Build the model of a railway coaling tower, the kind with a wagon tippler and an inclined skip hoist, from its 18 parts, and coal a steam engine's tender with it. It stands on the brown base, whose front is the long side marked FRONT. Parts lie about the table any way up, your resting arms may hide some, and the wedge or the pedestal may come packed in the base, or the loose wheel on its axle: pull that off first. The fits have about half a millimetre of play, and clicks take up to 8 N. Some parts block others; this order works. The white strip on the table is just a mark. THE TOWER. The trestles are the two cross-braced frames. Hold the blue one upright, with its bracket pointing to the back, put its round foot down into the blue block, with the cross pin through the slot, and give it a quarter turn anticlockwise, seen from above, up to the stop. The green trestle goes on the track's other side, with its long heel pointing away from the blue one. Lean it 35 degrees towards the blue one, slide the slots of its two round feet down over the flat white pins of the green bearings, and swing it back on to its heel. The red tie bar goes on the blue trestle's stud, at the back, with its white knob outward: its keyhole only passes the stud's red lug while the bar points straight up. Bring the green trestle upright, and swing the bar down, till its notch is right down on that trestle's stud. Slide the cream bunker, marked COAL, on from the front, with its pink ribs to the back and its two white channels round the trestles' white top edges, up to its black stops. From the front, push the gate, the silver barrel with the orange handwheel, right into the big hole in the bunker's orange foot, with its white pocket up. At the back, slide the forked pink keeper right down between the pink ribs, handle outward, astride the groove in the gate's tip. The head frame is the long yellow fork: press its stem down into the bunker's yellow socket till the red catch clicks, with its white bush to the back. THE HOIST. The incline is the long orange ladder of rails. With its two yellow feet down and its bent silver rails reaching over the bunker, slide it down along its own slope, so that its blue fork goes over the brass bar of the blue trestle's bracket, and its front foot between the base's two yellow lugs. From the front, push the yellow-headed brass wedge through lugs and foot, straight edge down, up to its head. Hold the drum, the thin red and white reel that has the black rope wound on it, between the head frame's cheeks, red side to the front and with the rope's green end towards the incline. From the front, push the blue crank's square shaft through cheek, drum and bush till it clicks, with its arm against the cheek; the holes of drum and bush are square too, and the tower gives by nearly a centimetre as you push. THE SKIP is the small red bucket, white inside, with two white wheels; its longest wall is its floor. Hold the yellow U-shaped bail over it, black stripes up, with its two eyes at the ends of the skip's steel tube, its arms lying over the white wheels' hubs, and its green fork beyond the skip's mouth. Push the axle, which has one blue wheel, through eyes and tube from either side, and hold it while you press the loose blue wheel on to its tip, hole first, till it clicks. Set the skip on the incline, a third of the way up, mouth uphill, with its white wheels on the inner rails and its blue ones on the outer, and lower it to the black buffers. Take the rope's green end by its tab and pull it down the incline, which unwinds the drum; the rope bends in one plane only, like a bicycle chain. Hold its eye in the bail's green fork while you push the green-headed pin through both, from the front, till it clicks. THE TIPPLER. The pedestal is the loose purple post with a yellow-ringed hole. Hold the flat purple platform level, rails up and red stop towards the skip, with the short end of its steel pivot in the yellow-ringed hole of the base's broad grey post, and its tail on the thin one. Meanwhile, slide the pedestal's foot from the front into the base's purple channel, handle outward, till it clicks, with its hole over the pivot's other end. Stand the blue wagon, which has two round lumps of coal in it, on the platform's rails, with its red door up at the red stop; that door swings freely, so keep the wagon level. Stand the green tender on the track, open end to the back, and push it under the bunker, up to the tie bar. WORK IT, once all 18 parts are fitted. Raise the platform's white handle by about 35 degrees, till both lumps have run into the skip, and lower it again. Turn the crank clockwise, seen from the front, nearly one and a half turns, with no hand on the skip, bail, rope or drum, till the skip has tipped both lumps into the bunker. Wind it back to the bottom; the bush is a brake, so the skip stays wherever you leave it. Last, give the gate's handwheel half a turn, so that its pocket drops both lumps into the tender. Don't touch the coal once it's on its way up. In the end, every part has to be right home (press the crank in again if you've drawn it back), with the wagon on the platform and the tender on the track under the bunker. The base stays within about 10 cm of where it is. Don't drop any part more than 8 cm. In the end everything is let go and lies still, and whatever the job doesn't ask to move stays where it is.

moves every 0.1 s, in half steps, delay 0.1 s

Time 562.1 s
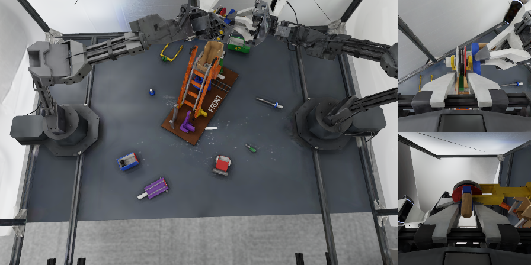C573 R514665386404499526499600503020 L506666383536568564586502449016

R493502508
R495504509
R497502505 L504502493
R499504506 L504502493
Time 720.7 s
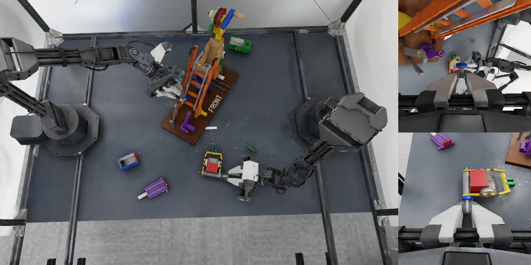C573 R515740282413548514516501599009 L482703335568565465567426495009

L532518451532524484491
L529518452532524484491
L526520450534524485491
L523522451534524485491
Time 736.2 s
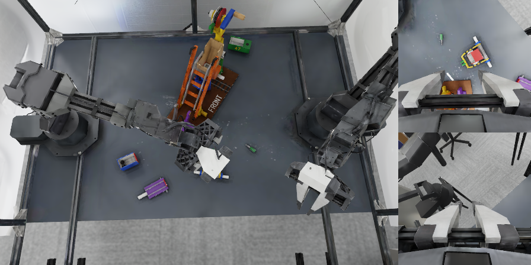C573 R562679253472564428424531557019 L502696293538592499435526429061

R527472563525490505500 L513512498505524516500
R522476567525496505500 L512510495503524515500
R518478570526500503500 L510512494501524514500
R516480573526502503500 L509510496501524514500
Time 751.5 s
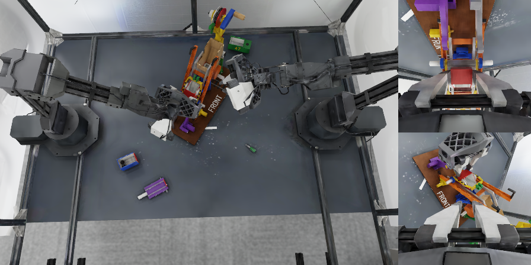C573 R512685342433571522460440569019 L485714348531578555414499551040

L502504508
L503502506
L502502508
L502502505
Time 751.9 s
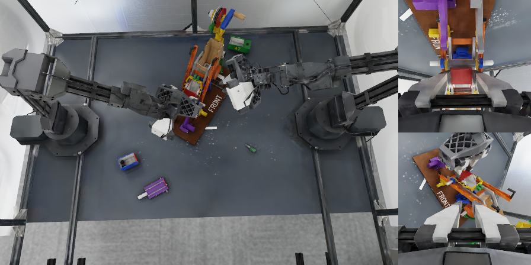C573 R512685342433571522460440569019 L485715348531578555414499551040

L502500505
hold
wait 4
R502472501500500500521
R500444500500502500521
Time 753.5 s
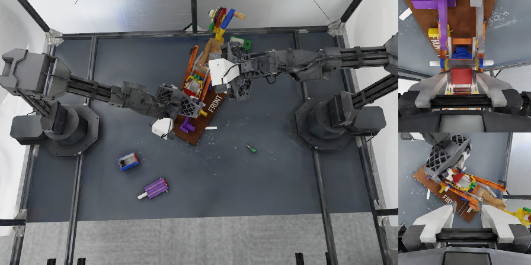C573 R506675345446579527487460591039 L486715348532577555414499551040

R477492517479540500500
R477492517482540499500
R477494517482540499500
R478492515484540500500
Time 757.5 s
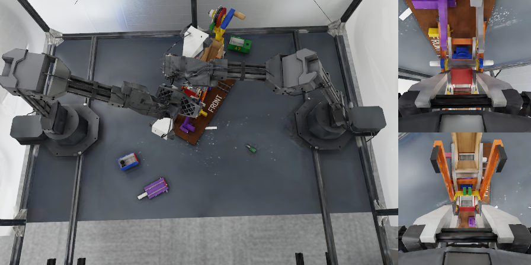C573 R489696355523590536586498450039 L486715348532577555414499551040

R511470509502504505500
R509470508502504505500
R510470506
R510470506
R510468506
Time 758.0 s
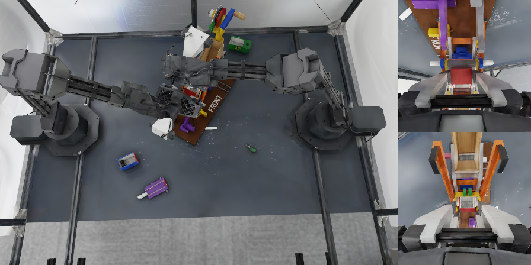C573 R489696355523590536586499449039 L486715348532577555414499551040

R508474507
R506486506
R503494504
hold
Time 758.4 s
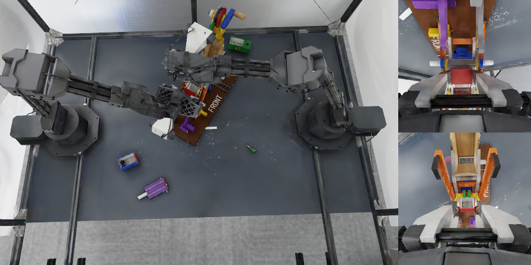C573 R490693356521591537586501448039 L486715348532577555414499551040

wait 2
R502510505
R504520509498498499500
R506528515
R505530516
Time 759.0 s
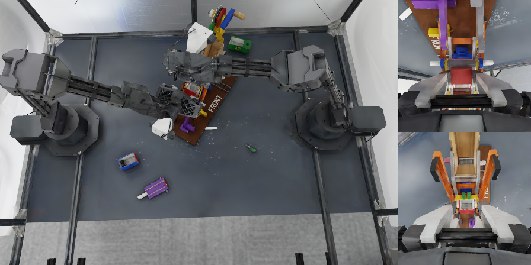C573 R491695358522590537586500449039 L486715348532577555414499551040

R504526514
R502522508
R503518506
R503518506
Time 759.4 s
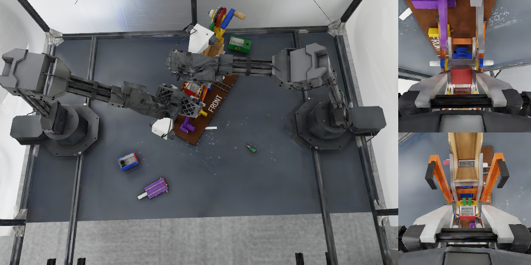C573 R492699360522591537586500449039 L486715348532577555414499551040

R502518505
R502516505
R502514505
R501510503
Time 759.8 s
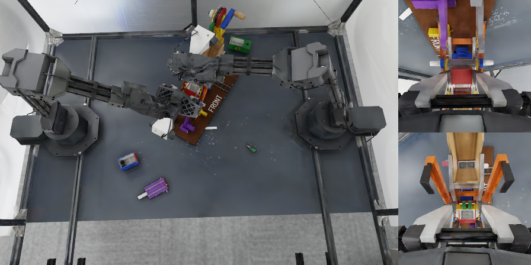C573 R493701361522591537586500449039 L486715348532577555414499551040

R500506500
hold
hold
R500502500499500502461
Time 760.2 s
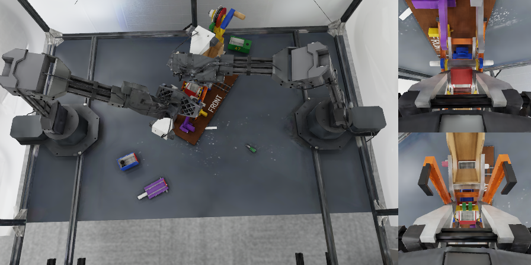C573 R493702361522591537586500449039 L486715348532577555414499551040

R500504500499500502461
R500502500499500502476
R500502500500500500484
R498502499500500500484
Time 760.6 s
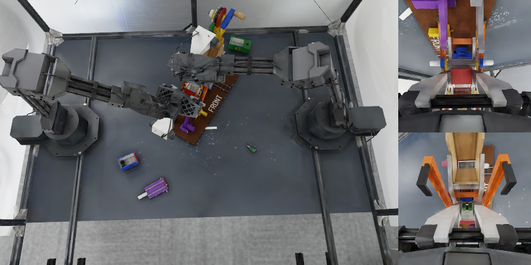C573 R493702361521591536586500449017 L486715348532577555414499551040

R498502499500500500484
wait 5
L499500502499500502523
L497500501499500502523
L500500500500500500519
L499504490
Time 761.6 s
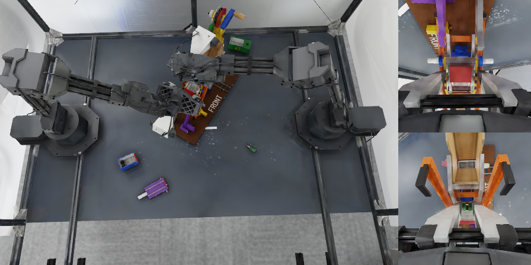C573 R493702361521591536586501449017 L486715350531577555413500550061

L499504490
L499502490
L498504492
L498504492
L497502494
L497502496
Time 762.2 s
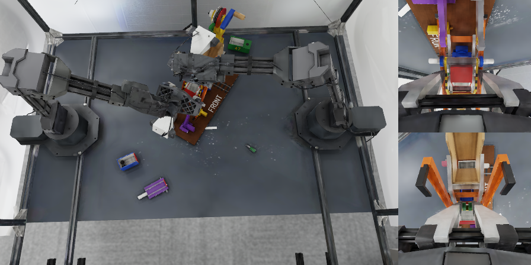C573 R493702361521591536586501449017 L486715349532577555414500550061

L497502498
L497502498
L496502500
hold
hold
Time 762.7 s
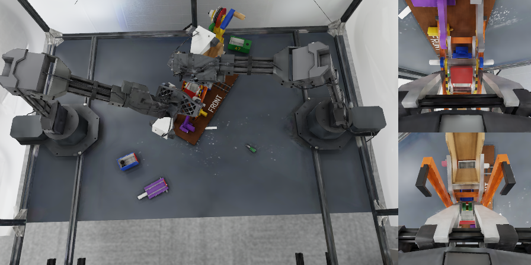C573 R493702361521591536586501449017 L486715349531577555414499551061

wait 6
L492480486
L483460472
L459436463493490492500
L437426458487480486500
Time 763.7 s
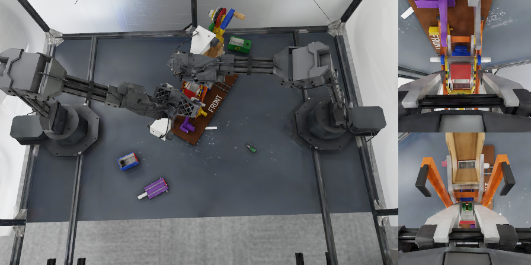C573 R493702361521591536586501449017 L482710345531578555413501549061

L418426466484472480500
L411438471482468479500
L415454475481470480500
L422464479480472482500
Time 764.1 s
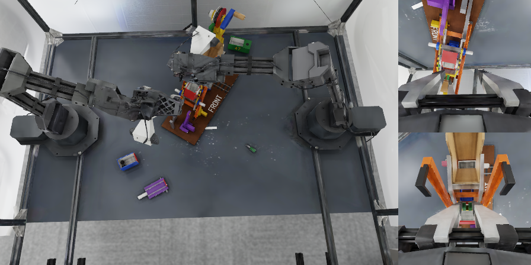C573 R493702361521591536586501449017 L467697339532579552407517531061

L443476487484478487500
L443480487484478488500
L436482487480474487500
L437482485478470483500
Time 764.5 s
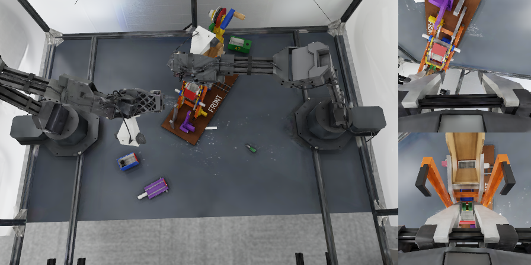C573 R493702361521591536586501449017 L456692337532582548405529514061

L443486487477468485500
L454490488476468486500
L465492489476468486500
L473492492476468486500
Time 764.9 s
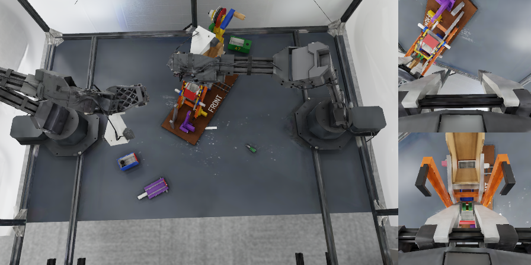C573 R493702361521591536586501449017 L446689335533585542409540490061

L477492492476468486500
L482492492476468486500
L483492493474466485500
L485492494473466487500
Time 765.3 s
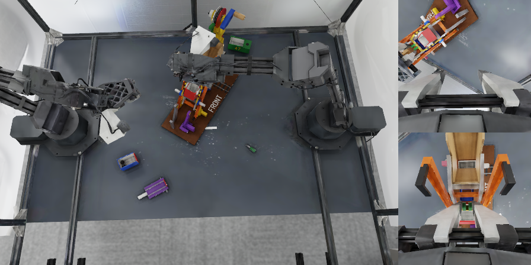C573 R493702361521591536586501449017 L442686333535587534418546467061

L486492492473466487500
L486490492474466490500
L489488491475466488500
L490486490473468487500
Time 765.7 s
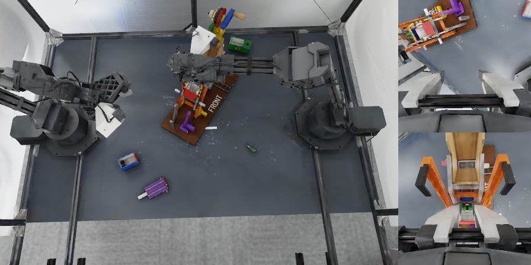C573 R493702361521591536586501449017 L438684331536589527430545444061

L491484488471468486500
L491482488470466488500
L492482489472466489500
L493478487472468489500
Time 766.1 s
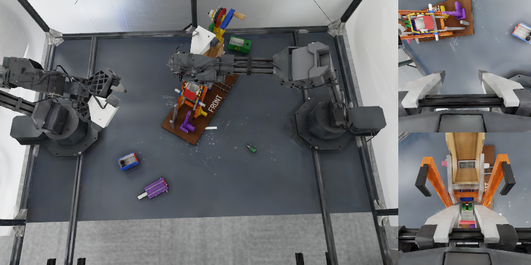C573 R493702361521591536586501449017 L434682329539590519447538425061

L494476485470468488500
L494474485470468488500
L494474485469468490500
L495474484469468490500
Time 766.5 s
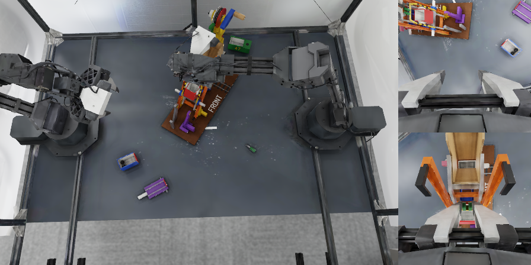C573 R493702361521591536586501449017 L431678326542590510465527410061

L495472484469468490500
L494470483467470489500
L495470481467470489500
L497474485473474492500
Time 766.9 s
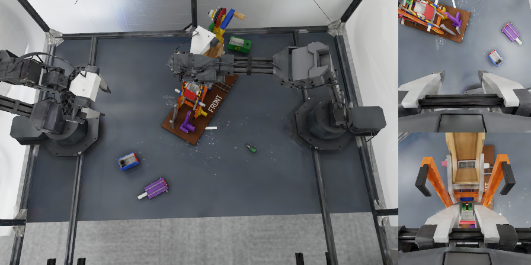C573 R493702361521591536586501449017 L427675323548588501484510402061

L501476487476478494500
L506484494486486497500
L510488499494492499500
L513492501
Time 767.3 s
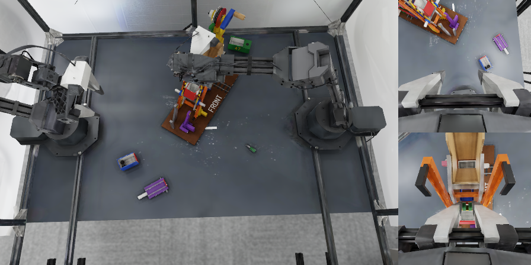C573 R493702361521591536586501449017 L425673321550586497493500400061

L514494499
L514494499
L514494499
L513496501
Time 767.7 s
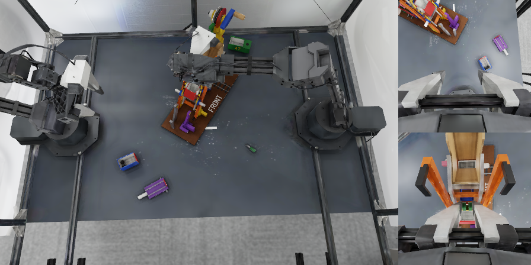C573 R493702361521591536586501449017 L426672321550586497494500400061

L509498500
L504498500
hold
R498506499
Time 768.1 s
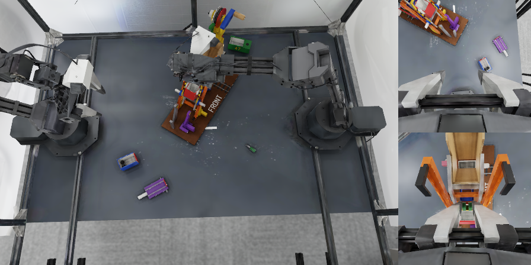C573 R493702361521591536586501449017 L427672321550586497494500400061

R497508496
R496514491
R496516491
R496520491
R494518490
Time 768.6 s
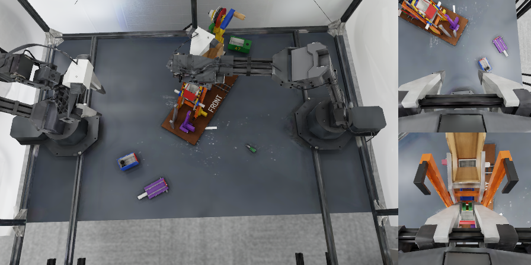C573 R492704360520591536586501449017 L427672321550586497494500400061

R495520488
R495520488
R497520489
R497520489
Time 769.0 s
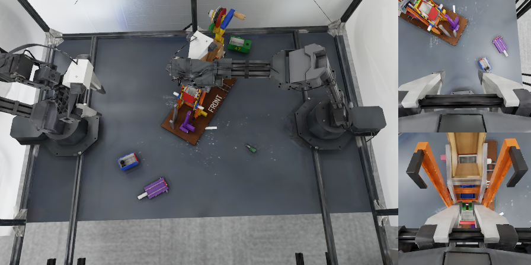C573 R491706359520591536586501449017 L427672321550586497494500400061

R495520488
R496520486
R498520487
R495520488
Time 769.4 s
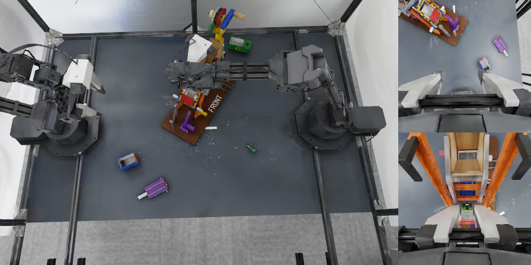C573 R490708358520591537586501449017 L427672321550586497494500400061

R497520489
R498522487
R497520489
R497520489
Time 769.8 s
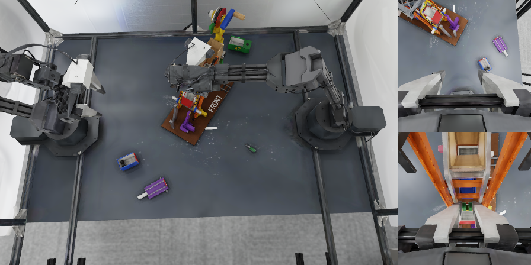C573 R489710356520591536586501449018 L427672321550586497494500400061

R497522489
R497522489
R496518491
R497518489
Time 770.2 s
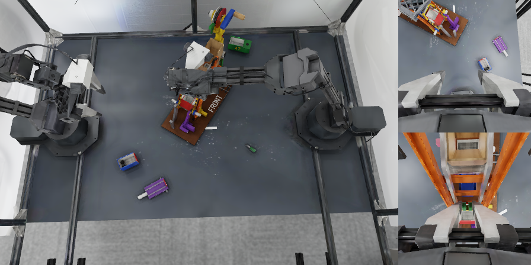C573 R488713355520591537586501449018 L427672321550586497494500400061

R496516491
R498514492
R497514494
R498512495
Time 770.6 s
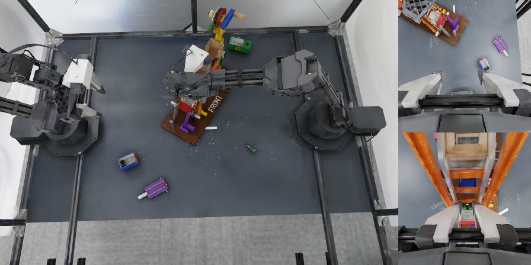C573 R488714354520591537586501449018 L427672321550586497494500400061

R500508496
R499504497
R499504497
R499504497
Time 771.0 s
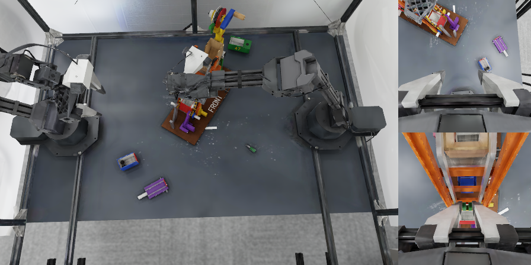C573 R488715353521591537586501449018 L427672321550586497494500400061

R501504498
R500504500
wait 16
R502498501500500500518
R500498500499500502518
